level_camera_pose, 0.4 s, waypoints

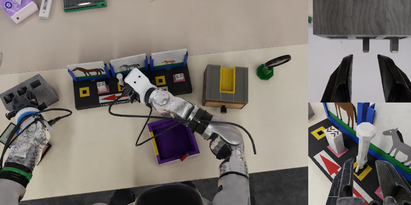R -86 881 317, -70 49 52, 59 -1 81, 27. L -357 801 252, -45 50 74, -85 2 -52, 30. Camera 958, 0 96 28, 100 0 0
R479720329430549552559499581027 L411700313455550574415502448030

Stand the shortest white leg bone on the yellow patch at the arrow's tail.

R479721328430549551559500581029 L408702316455550574415500448031
